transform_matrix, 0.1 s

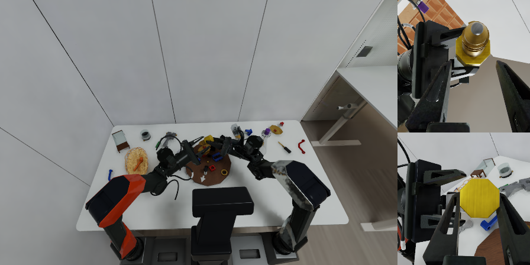R 352 -25 227, 40 91 6, 81 -32 -49, 33. L 336 -2 233, 58 -81 6, 59 47 66, 43. Camera -75 21 831, 62 0 -79, -3 -100 -2
right matrix: 0.431 0.808 0.401 0.352 -0.248 -0.321 0.914 -0.025 0.867 -0.494 0.063 0.227; gripper: 0.033
left matrix: 0.562 0.586 0.583 0.336 0.346 0.474 -0.810 -0.002 -0.751 0.657 0.064 0.233; gripper: 0.043

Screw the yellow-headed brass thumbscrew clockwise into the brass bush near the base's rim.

right matrix: 0.421 0.815 0.399 0.351 -0.254 -0.317 0.914 -0.025 0.871 -0.486 0.073 0.229; gripper: 0.000
left matrix: 0.557 0.591 0.583 0.331 0.352 0.468 -0.811 0.007 -0.752 0.657 0.053 0.230; gripper: 0.044
